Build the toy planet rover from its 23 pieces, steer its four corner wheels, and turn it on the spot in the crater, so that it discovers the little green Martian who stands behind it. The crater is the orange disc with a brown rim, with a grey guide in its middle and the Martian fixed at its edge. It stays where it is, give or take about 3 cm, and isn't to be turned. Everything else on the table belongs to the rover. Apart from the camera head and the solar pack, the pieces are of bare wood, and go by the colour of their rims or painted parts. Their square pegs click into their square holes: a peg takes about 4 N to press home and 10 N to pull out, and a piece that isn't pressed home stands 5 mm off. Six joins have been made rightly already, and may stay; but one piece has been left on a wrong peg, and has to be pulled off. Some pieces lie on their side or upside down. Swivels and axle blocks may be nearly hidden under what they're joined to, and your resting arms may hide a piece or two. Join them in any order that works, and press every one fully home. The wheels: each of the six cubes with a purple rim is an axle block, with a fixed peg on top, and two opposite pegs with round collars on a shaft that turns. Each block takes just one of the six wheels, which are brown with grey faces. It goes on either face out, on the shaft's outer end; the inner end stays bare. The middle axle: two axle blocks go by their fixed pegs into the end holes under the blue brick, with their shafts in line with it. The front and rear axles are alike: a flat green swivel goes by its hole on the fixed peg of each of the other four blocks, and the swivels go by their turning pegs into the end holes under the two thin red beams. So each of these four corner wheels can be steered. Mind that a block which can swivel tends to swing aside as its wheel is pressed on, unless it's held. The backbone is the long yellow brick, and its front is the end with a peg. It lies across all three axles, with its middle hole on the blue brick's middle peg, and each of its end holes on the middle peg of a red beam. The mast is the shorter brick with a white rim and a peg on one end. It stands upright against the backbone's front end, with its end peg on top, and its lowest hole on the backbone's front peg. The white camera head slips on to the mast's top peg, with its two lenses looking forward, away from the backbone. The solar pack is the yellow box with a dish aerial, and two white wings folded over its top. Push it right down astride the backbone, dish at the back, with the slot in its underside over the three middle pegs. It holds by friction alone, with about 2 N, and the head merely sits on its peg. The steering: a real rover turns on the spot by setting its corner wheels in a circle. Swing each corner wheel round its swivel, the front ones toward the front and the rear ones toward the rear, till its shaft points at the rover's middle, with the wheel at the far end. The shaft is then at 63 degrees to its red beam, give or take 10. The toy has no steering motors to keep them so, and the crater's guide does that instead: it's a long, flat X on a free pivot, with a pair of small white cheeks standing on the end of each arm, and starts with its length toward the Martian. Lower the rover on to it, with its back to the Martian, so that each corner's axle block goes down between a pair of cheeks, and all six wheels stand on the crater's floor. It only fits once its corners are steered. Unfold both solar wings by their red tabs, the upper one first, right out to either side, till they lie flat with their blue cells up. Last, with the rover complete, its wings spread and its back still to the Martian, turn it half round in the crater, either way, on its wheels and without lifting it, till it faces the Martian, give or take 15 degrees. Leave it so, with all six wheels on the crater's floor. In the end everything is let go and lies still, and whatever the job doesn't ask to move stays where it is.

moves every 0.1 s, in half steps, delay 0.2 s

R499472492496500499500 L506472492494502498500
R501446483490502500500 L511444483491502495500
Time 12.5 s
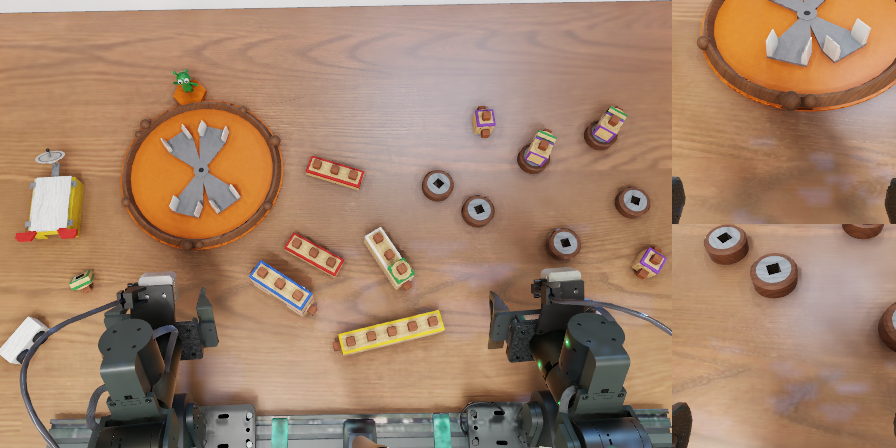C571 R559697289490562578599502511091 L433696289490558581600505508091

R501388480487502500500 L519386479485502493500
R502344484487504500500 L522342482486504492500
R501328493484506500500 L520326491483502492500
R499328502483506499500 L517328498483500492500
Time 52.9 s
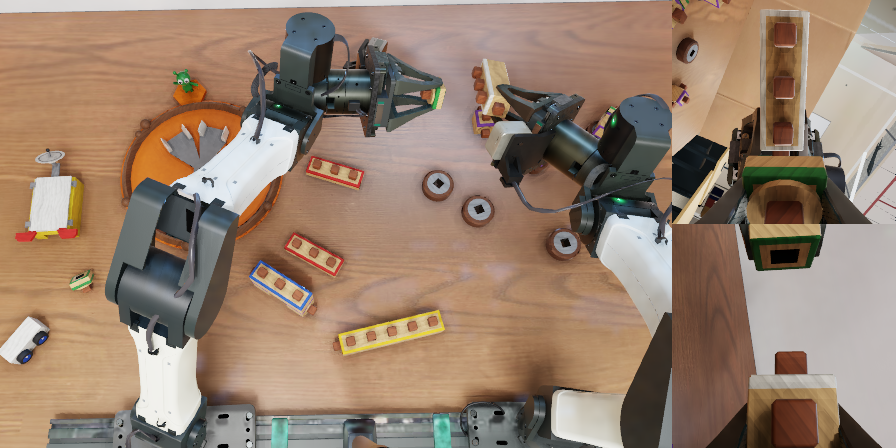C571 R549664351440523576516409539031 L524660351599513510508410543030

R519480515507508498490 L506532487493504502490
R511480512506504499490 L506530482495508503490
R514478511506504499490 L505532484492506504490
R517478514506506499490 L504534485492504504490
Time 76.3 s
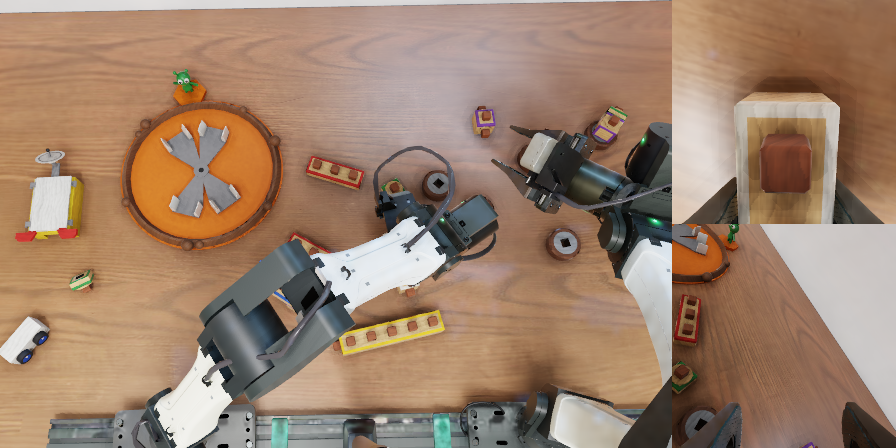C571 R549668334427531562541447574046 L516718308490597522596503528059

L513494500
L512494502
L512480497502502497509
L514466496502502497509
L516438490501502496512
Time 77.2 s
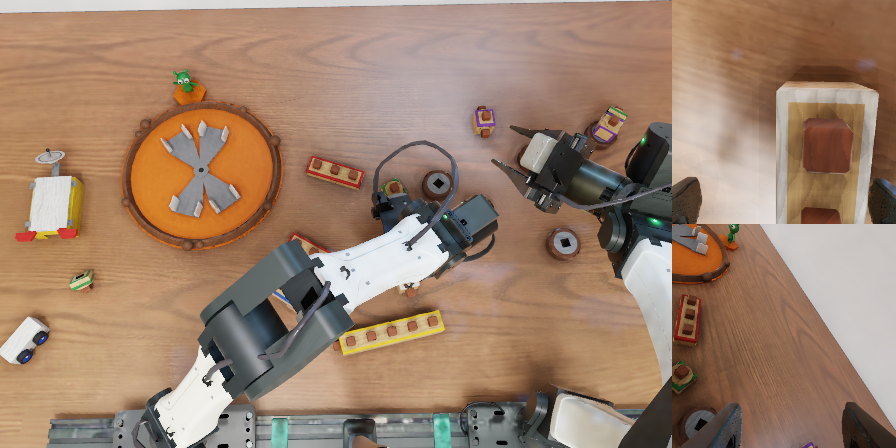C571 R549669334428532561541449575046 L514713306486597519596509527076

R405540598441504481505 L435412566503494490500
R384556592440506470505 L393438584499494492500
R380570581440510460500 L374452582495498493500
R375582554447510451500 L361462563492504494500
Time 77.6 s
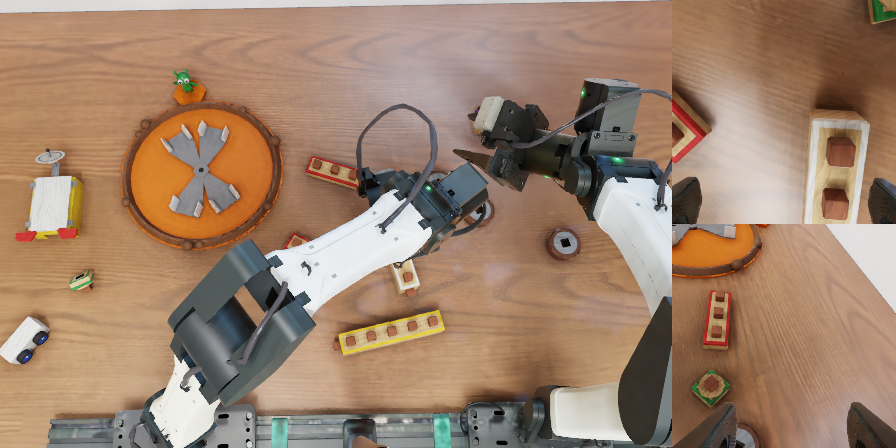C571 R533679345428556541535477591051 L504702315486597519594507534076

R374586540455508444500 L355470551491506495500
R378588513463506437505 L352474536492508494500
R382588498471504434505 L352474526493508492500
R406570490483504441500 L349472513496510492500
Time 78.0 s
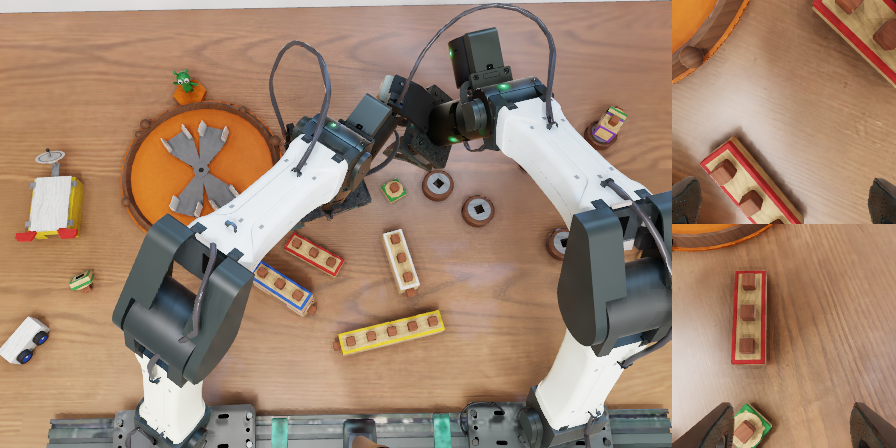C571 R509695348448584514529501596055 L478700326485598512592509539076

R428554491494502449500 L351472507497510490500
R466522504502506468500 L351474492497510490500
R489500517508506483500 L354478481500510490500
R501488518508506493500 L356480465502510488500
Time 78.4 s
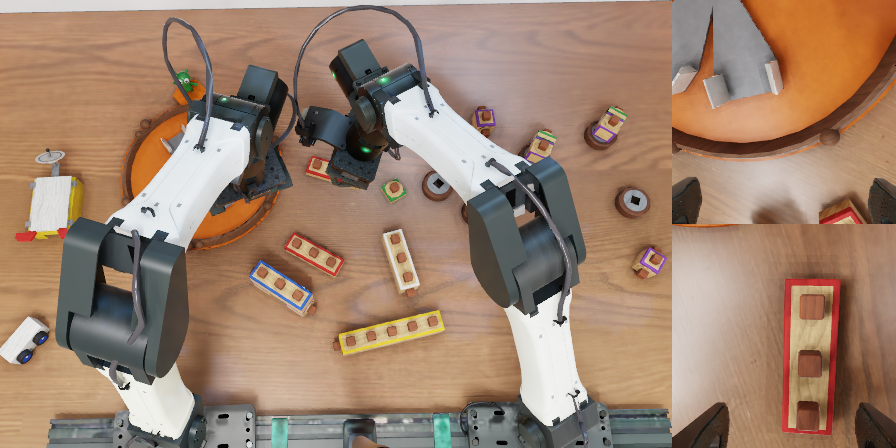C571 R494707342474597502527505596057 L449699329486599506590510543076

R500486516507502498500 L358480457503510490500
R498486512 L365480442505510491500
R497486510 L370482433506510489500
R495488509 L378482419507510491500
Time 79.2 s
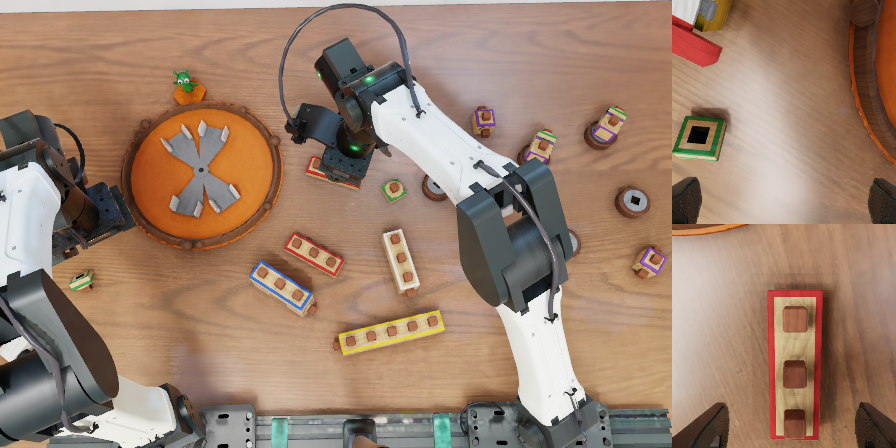C571 R495706344477597507529500596057 L399699306493600503586505551076

L474528462511516496500
L497514488510514497500
L507500498508510496500
L509494505510508497500
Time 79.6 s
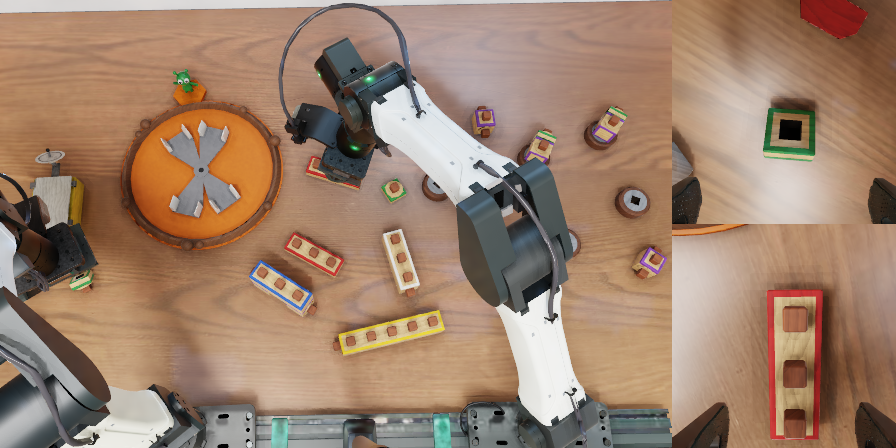C571 R495706344477597507529500596057 L390704296494600504587503549076

L508492506510506497500
L509492505508504499500
L508490503507502498500
L505490504507502498500
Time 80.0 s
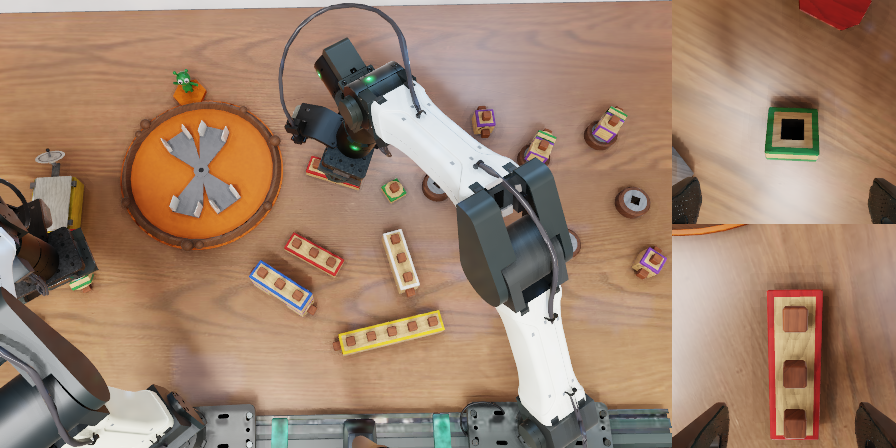C571 R495706344477597507529500596057 L391705296495600505589502546076

L502490504506502499500
L502494501
hold
hold
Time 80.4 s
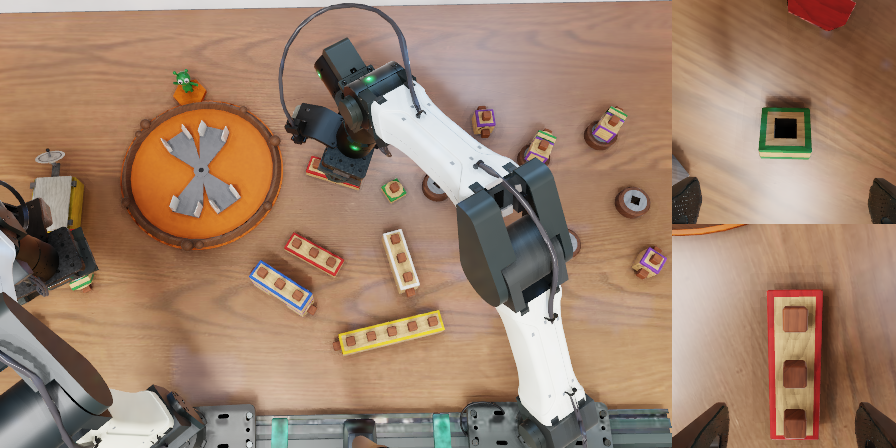C571 R495706344477597507529500596057 L391703297496600508589500545076

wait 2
R496510502
R495520503502500501500
R489534507503500502500
R487550507503500502500
R489558504
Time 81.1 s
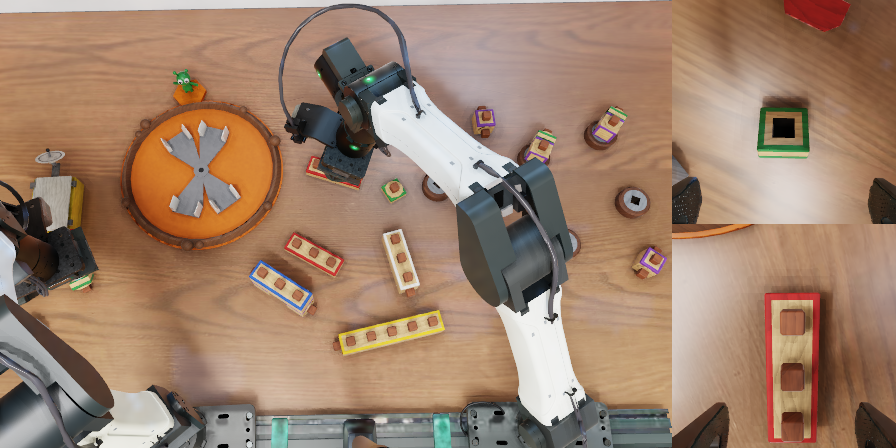C571 R494707346476597509529499596057 L392703297496600509589500545076

R488564498
R490556497
R488546496
R489532494
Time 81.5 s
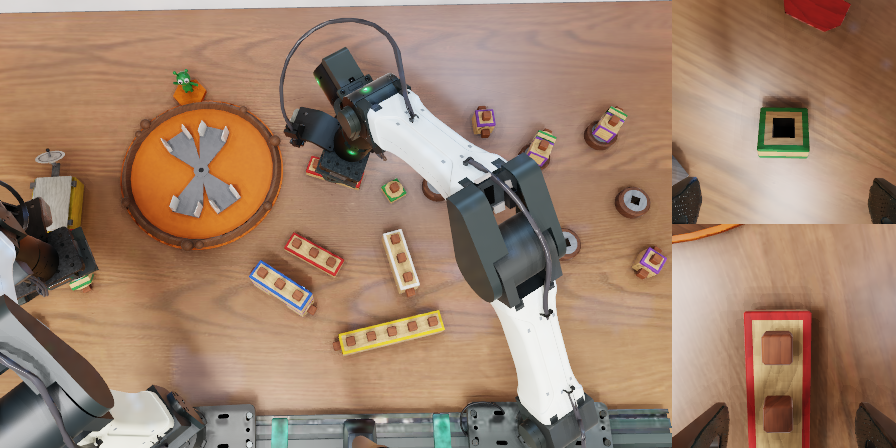C571 R493714347475596509529498596057 L392703297496600509589500545076

R492522494
R493518492
R495516493
R495516493
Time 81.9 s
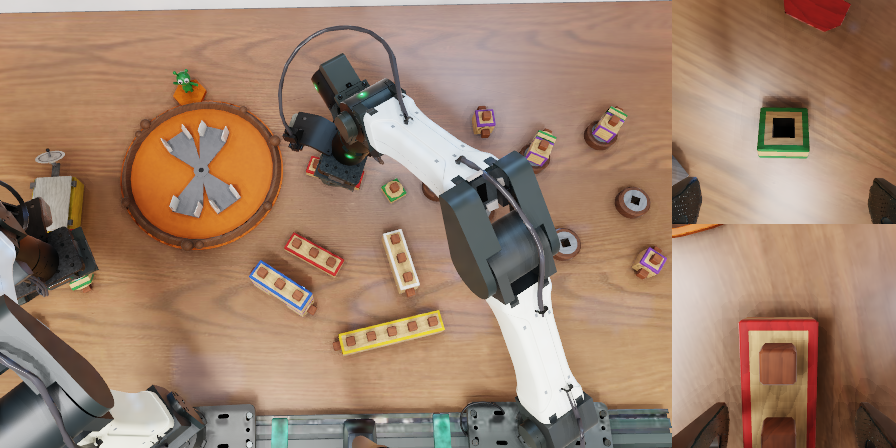C571 R492716347475596509528498596057 L392703297496600509589500545076

R494514495
R495514496
R498510496
R500506497
hold
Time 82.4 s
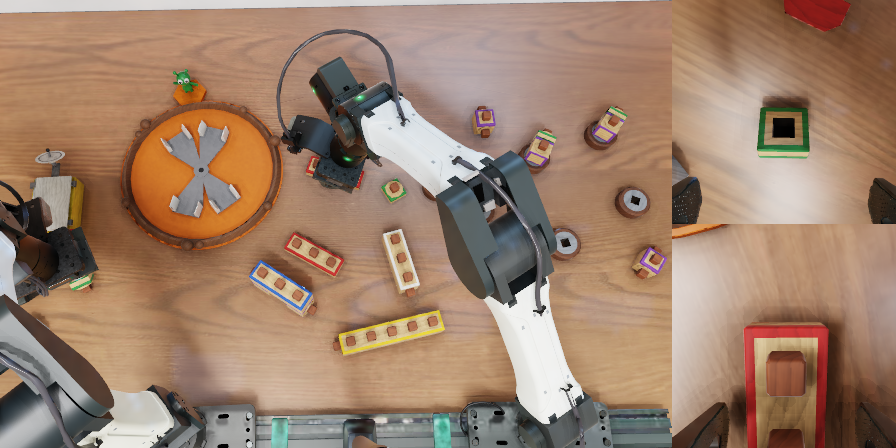C571 R492718346476597508529499596057 L392703297496600509589500545076

hold
hold
R500500500500500500460
R500500500501498498460
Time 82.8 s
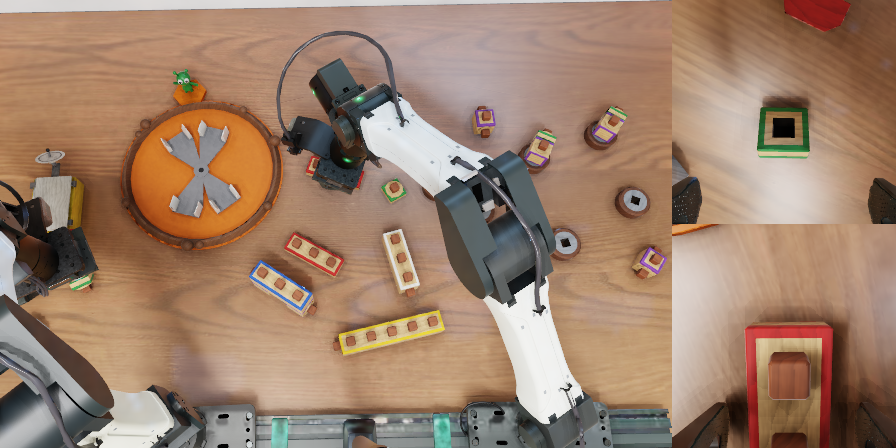C571 R492718346476597508529499596057 L392703297496600509589500545076

R502500501501500498464
R503500502501500498470
R503500502501500498470
R502500501500500500470
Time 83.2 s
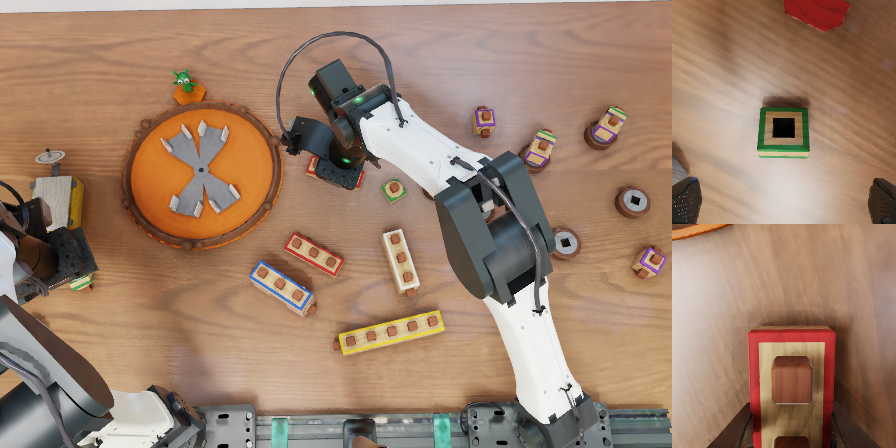C571 R491718346475597508529499596031 L392703297496600509589500545076

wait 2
R502490501 L500512500502500501500
R502480501 L499522502503500502500
R500456503 L496536505505502504500
R499434504 L495546506505502504500
R494418511506500502490 L496552505
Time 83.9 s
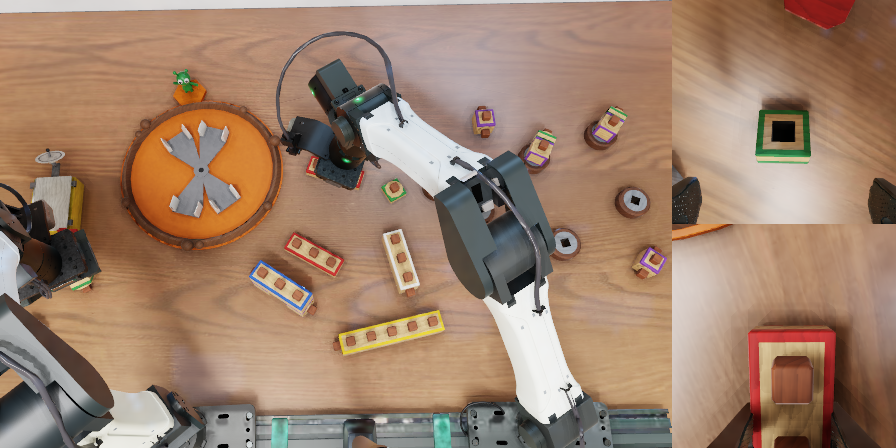C571 R492718345476597507529500596031 L391706297494599511589501545076

R488408518511498506490 L500558503
R487418520511498509490 L502552501
R485428522513498510490 L502544501
R486436517513500510490 L502528501
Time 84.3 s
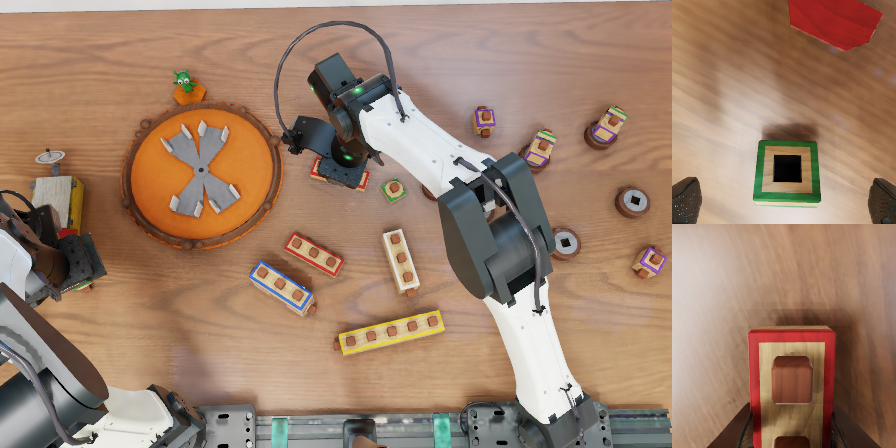C571 R493714344480598504529502596031 L390713298492599512589501545076

R488438516511500509490 L502520501
R488438516511498509490 L502514501
R488438516511498509490 L502512501
R488444516511498509490 L502512501
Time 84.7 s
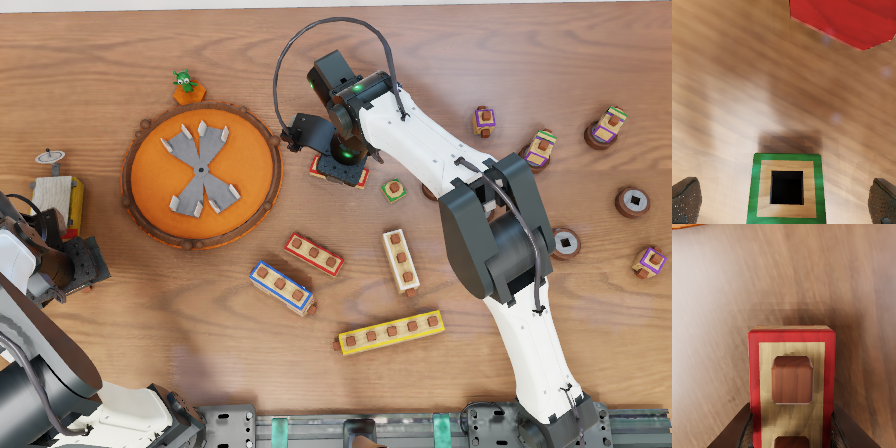C571 R493713344480598504529502596031 L390715298493599512589501545076

R491458511508500506490 L502512501
R496480505 L502510501
L502506501
R501508496
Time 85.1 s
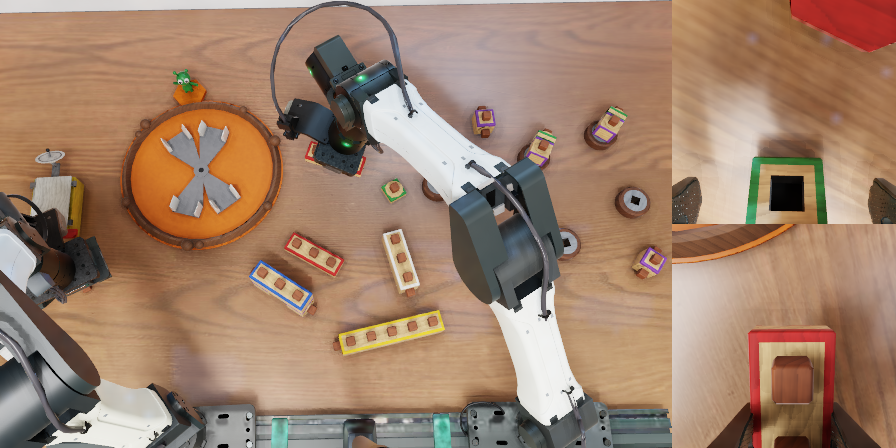C571 R491705347476597510529497596031 L390717298493599511589501545076

R500508497
R501508498
R501508498
R501508498
R500508497
R500508497
R501508498
R501508498
R500506497
R501506498
R501506498
R501506498
R501506498
R501506498
R501506498
R501506498
R501506498 L500500500500502500460
R501506498 L500500500500502500460
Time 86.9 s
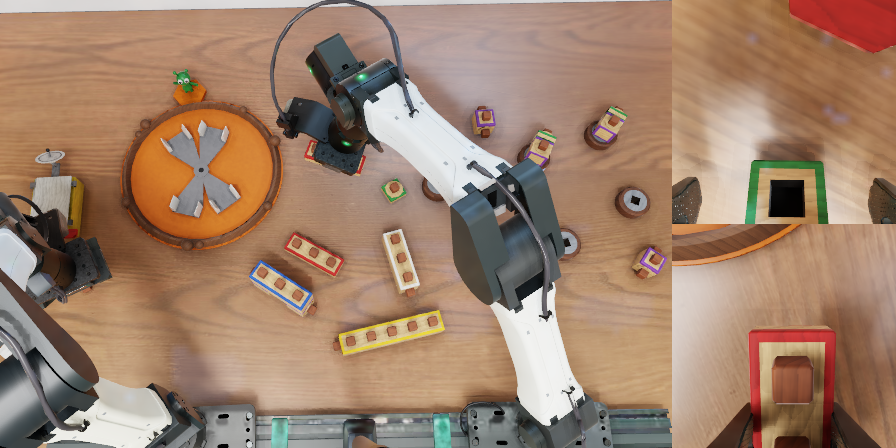C571 R491705347476597509529498596031 L390717298493599511589501545076

R501506498 L500500500500500500460
R501506498 L500500500500500500464
R501506498 L500500500500500500470
R501506498 L500500500500500500471
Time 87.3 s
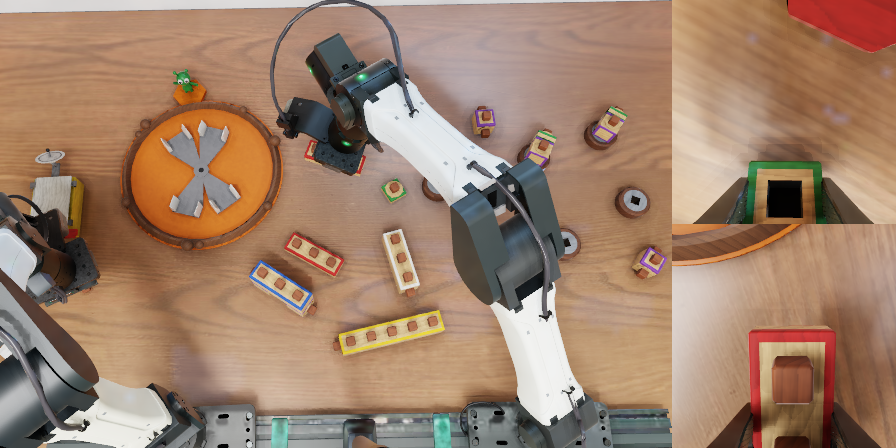C571 R491705347476597509529498596031 L390717298494599511590501544031

R501506498 L500500500500500500471
R501506498
R501504498
R473500505504494514490 L499488502
R447494509510490526490 L499478502
R407474508517480546490 L502454504502498497490
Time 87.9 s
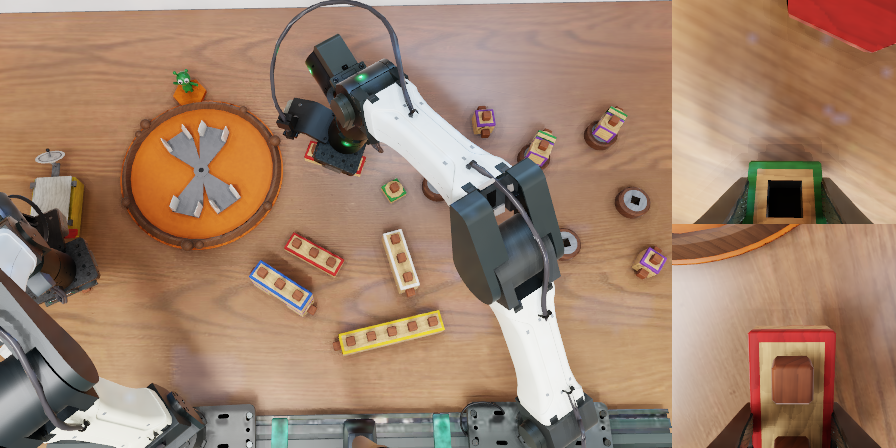C571 R491706347474596510529498596031 L390717298494599511590501544031

R375454500522470563490 L501428511505496497490
R358426479526456574490 L514410544517486485490
R355400461528448578490 L527402572527474473490
R369372440530442578490 L559414593527456447490
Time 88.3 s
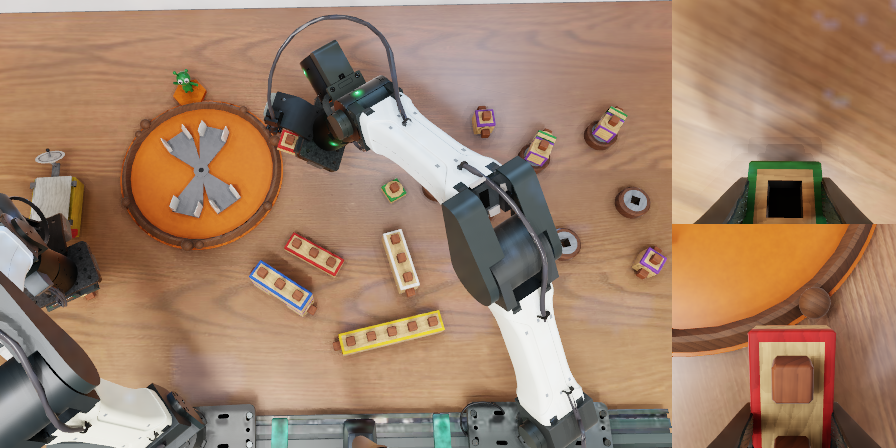C571 R474706352446582519520491598031 L393712296500600506589497545031

R379348427533438580490 L588422605524444427490
R406340410536434574490 L601426611517436411490
R427342396537434570490 L608424606507430404490
R459364404530444552490 L602412604498430399490
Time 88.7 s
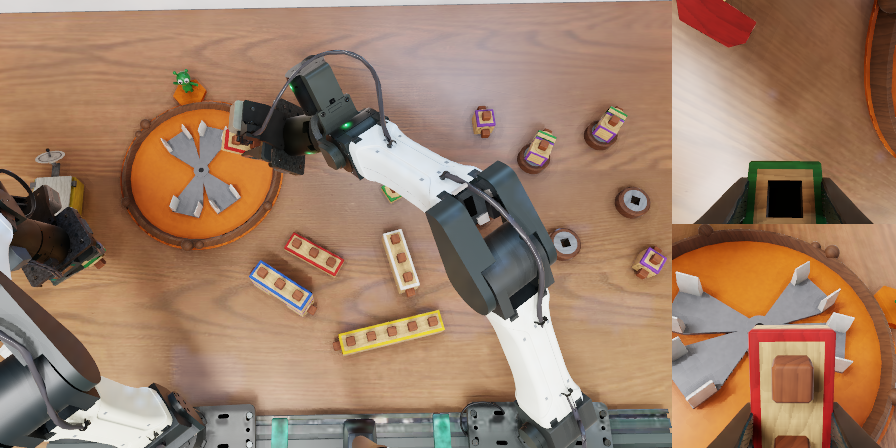C571 R454695347414549511499476597031 L404702307528595516572469562031

R481384414525454540490 L599398601491430399490
R499406443517470526490 L588390598484434398490
R507420462512482517490 L582384593478438399490
R507432478510490510490 L569392580479450414490
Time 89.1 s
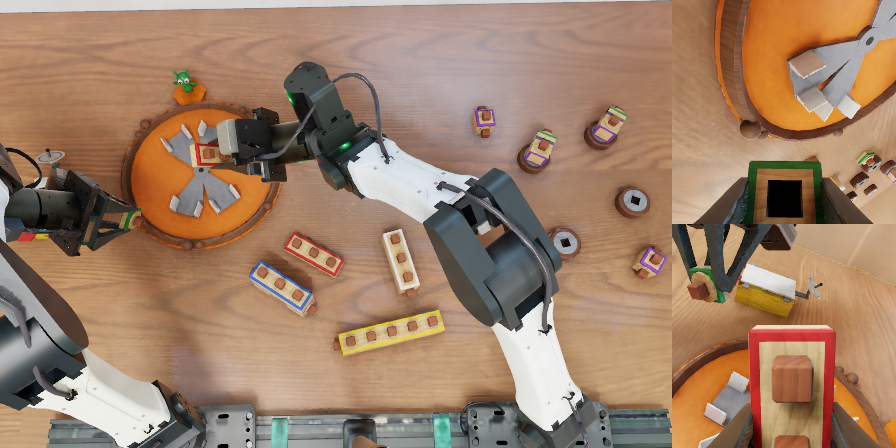C571 R448684336404528494484463591031 L420692320563574525527450582031

R504436488511494509490 L562400567480460428490
R503438492511496509490 L550420547487472452490
R502442494511498509490 L538438530492482468490
R502442494509500507490 L524454519498488480490
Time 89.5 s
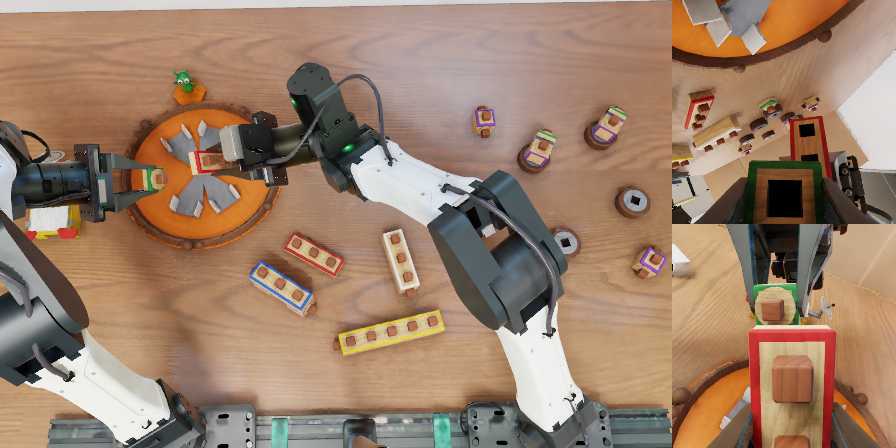C571 R449682334404527491481462591031 L430681329579552532492456589031

R502442497509500507490 L513460513502492488490
R501448498509500507490 L508464509503494492490
R500470500506500505490 L508466506505496494490
R500490500 L506466505507496495490
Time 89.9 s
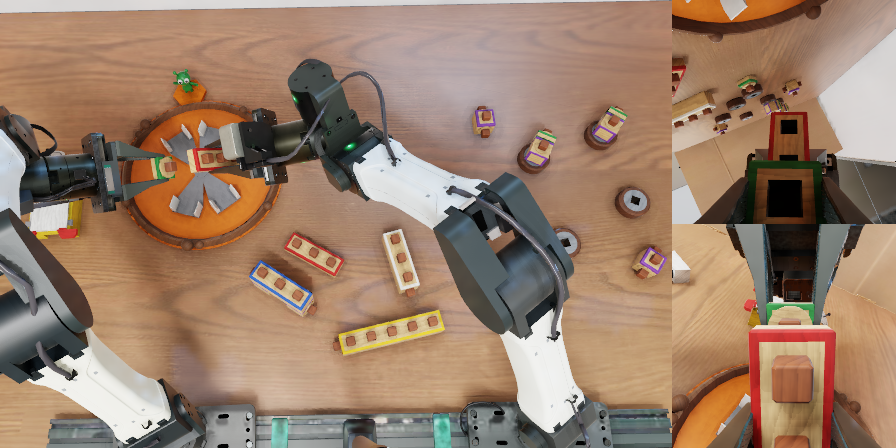C571 R449676333403524491481459589031 L432679330581548533486460591031

L506468505507496495490
L506470505505498497490
L505478504
L500488503
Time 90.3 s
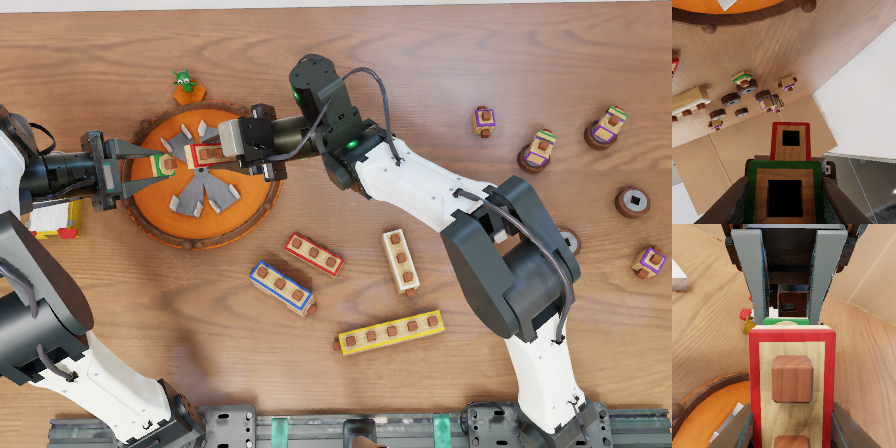C571 R449675333403524491482458589031 L433677331581546535484459590031

L498494503
L498494503
L498496503
L498496503
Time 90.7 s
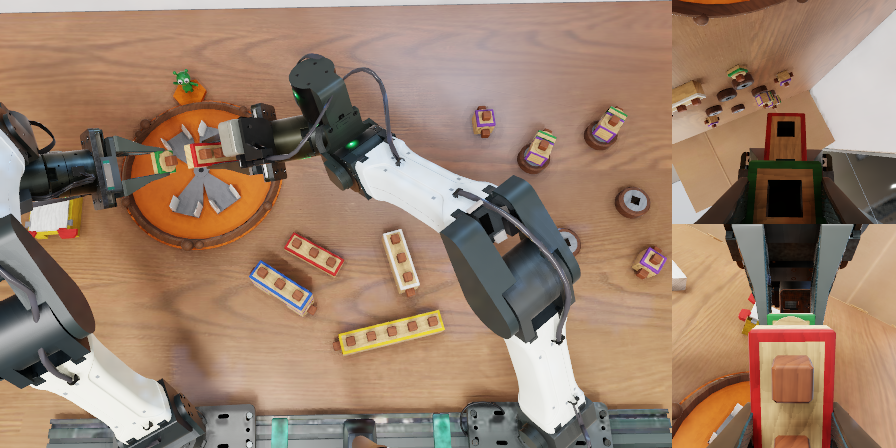C571 R449675333403523491482457589031 L433676331582545536484459590031

hold
hold
hold
hold
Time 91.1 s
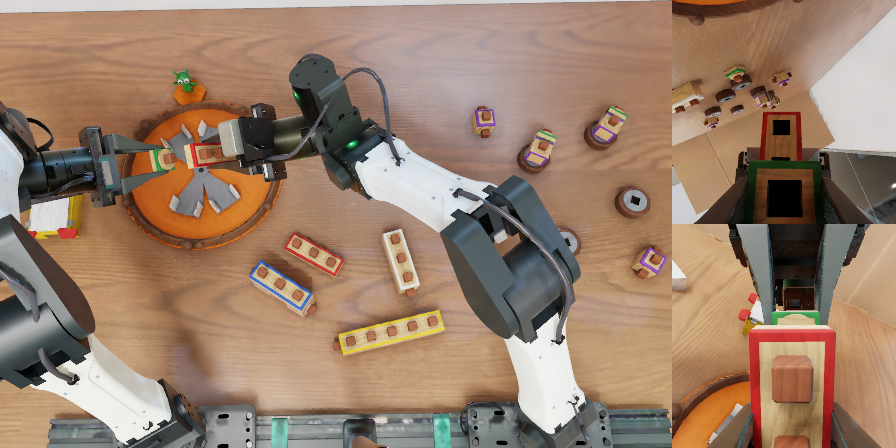C571 R449675333403523491482457589031 L433675331582545536484458589031

hold
L505502497498498503490
L514502496492498507490
L523500490489498507490
L528506487488498506490
L527514486488498503490
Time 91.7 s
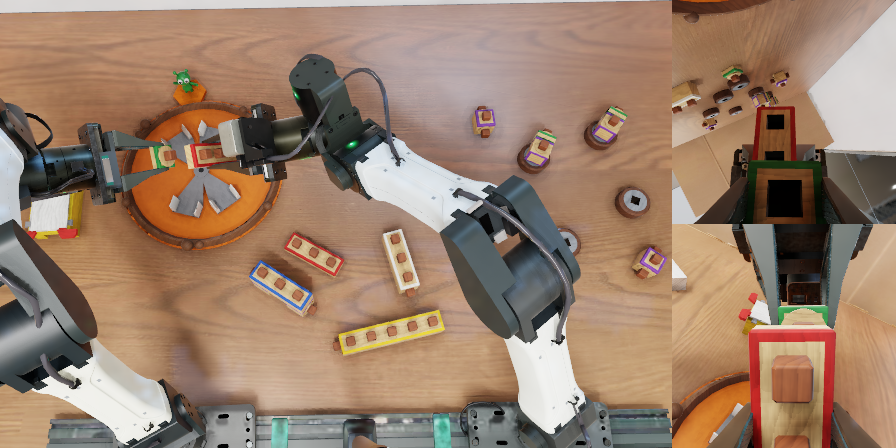C571 R449675333403524491482458589031 L435672332580547537485456589030

L521518486487498500490
L513520487487498500490
L506522489489498501490
L503522490492498501490
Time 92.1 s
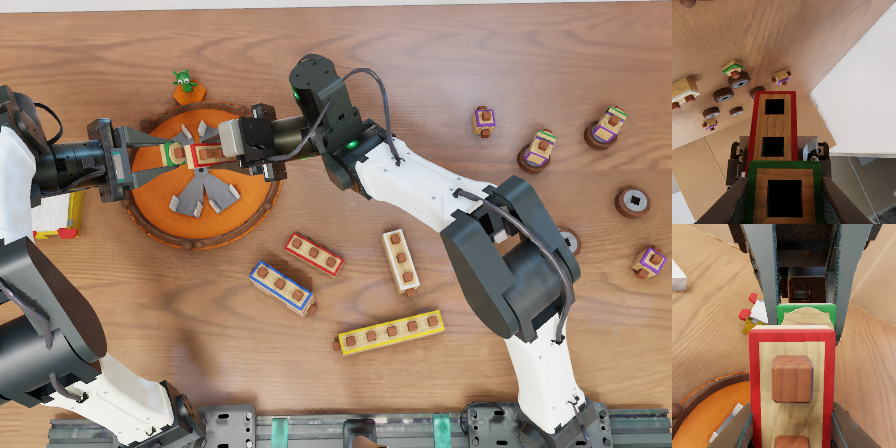C571 R449675333403524491482458589031 L438671332580548536484458589031

L503522490492500501490
L503522490492500501490
L503522490493500502490
L505520491
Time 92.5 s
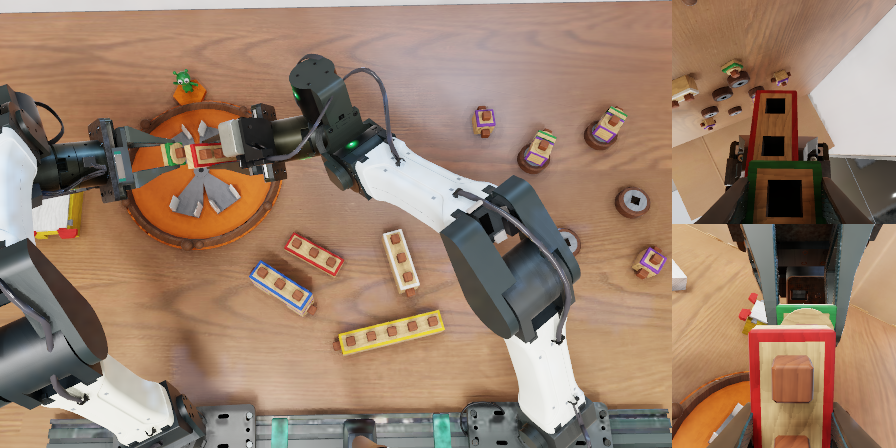C571 R449675333403524491482458589031 L438671331579549536484459590030

L502512494
L500504497
hold
hold
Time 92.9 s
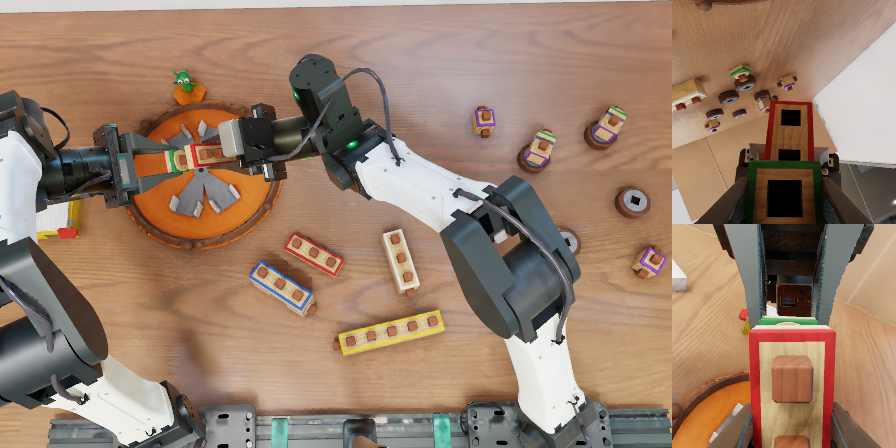C571 R449675333403524491482458589031 L438674330579550535484462591030

L502498501
L506498502
L509496502
L510496500
L507496501
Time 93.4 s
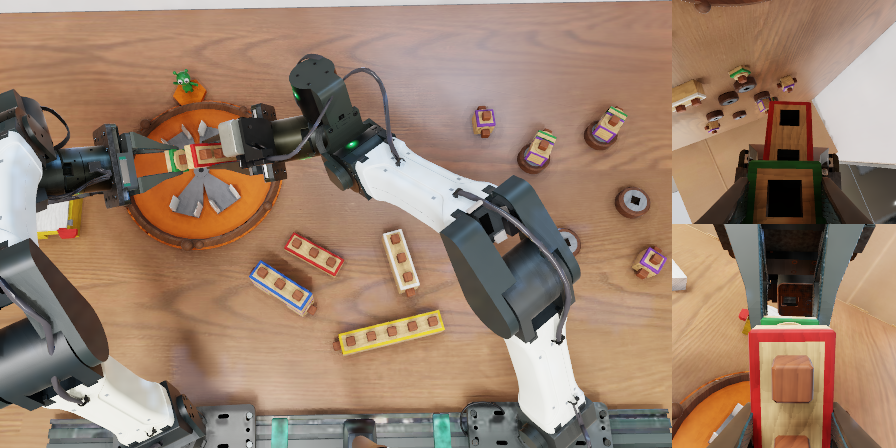C571 R449675333403524491482458589031 L439673330579550535485461591030

L504498501
hold
hold
hold
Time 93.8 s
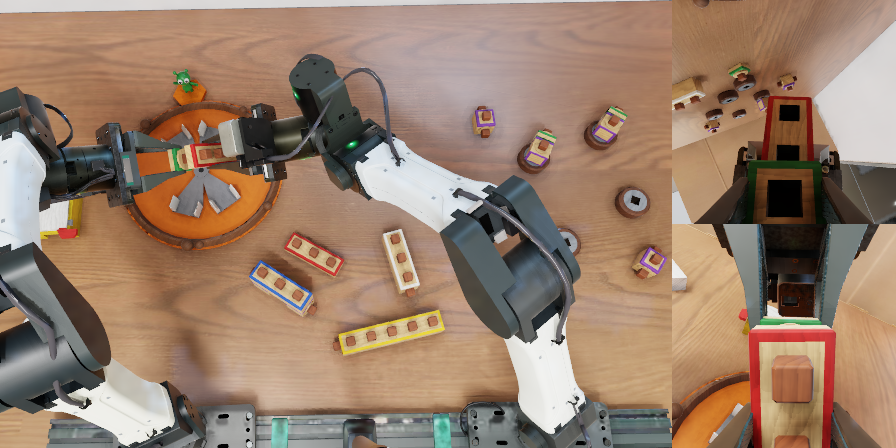C571 R449675333403524491482458589031 L440673330579550535484461591030

hold
L503498500
L504498501
L506496499
L506496499
L506496499
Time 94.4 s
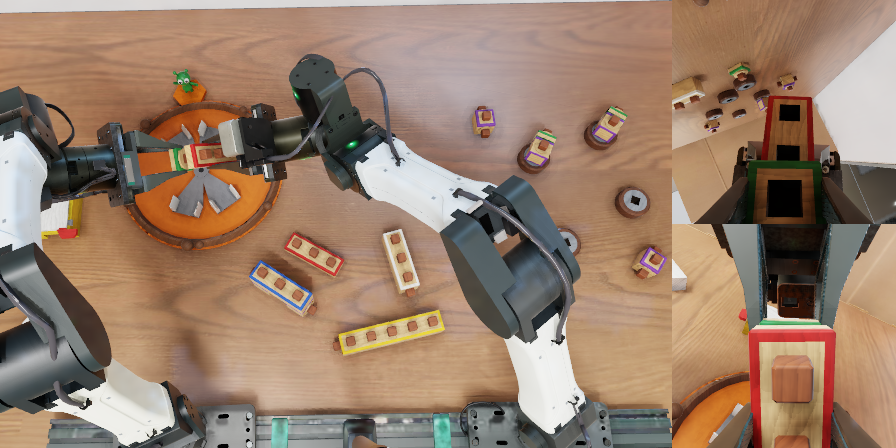C571 R449675333403524491482458589031 L440673330579550535485461591030

L503498500
hold
L503498500
L503498500
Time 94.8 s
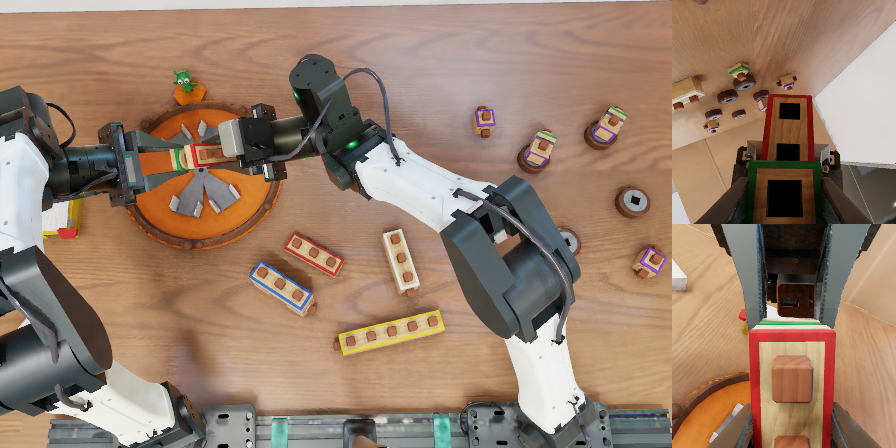C571 R449675333403524491482458589031 L441673330579551535484461591030

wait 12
L504496501
L507494501501502496490
L510490500
L510488503504502495490
L513486503505502494490
L513484503505502494490
L514484501505502494490
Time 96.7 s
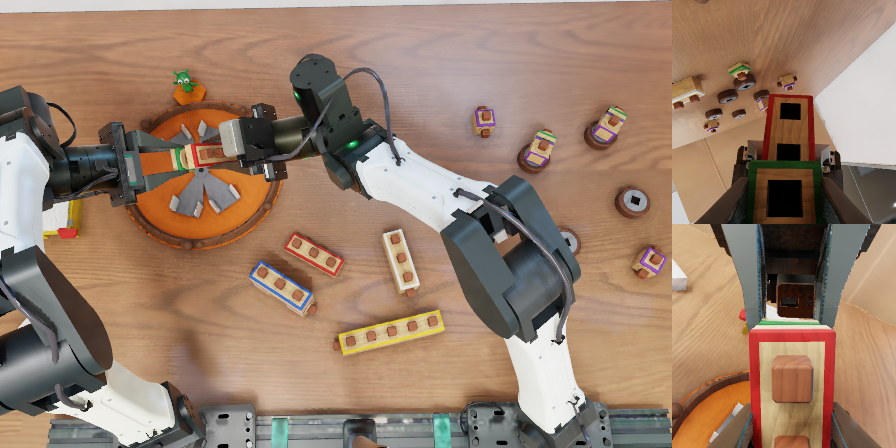C571 R449675333403523491482458589031 L441673330579551535484462591030

L513484500505502494490
L513486500505502494490
L513486500503502492490
L513486500503502492490
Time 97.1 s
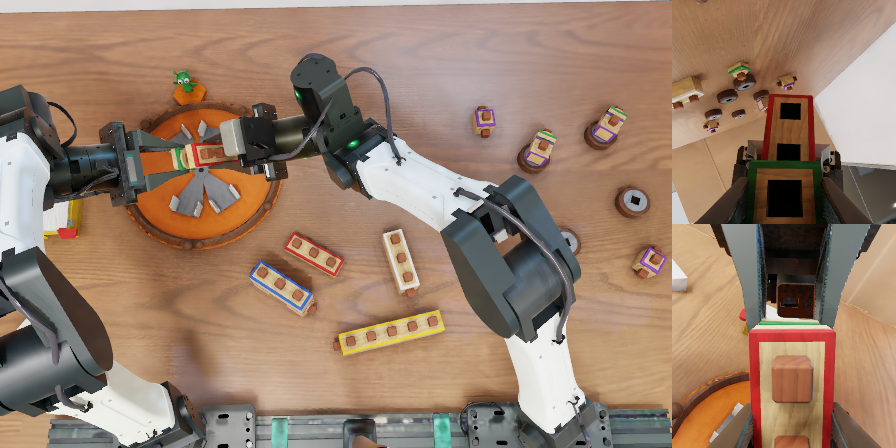C571 R449675333403523491482458589031 L441672330579551535484462591030

L512486502505502494490
L512486502505502494490
L512486502503502492490
L512486502503502492490
L512486502503502492490
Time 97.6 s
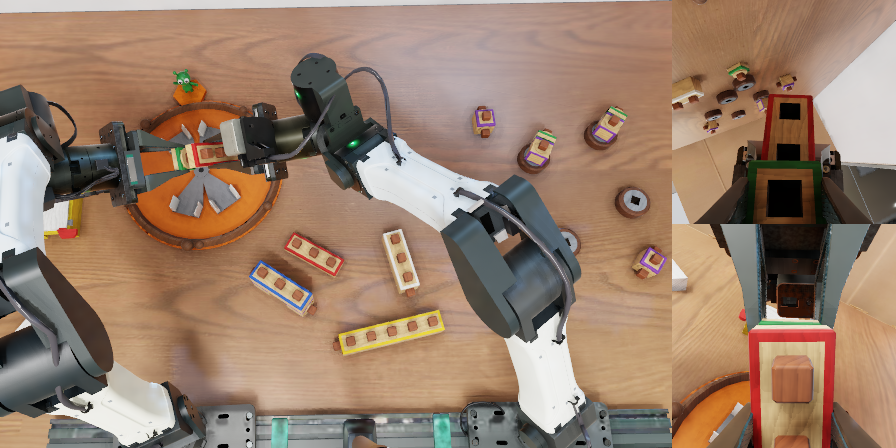C571 R449675334403523491482458589031 L441672331578551535484461591030

L506488502503502492490
L500492503503502492490
L493496502504502495490
L485500503504502495490
L475508506
R498502503 L465518508501500498490
R496502505 L459526511500498503490
